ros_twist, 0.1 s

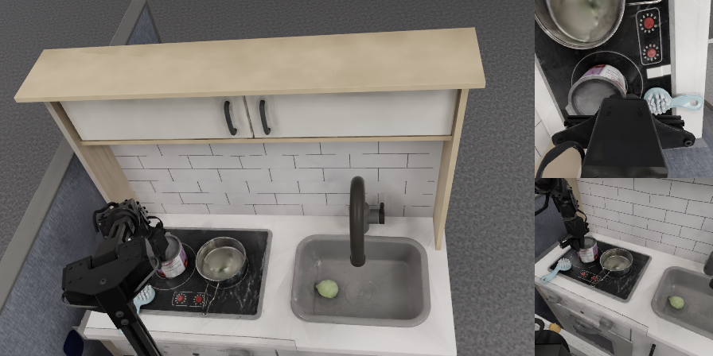R 277 152 64, 0 0 -100, -99 16 0, 5. Camera -194 -255 886, 62 21 -76, 15 -98 -15

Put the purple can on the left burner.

twist: {linear: {x: 0.013, y: -0.011, z: 0.021}, angular: {x: 0.01, y: -0.02, z: -0.01}}
gripper: {position: 0.027}
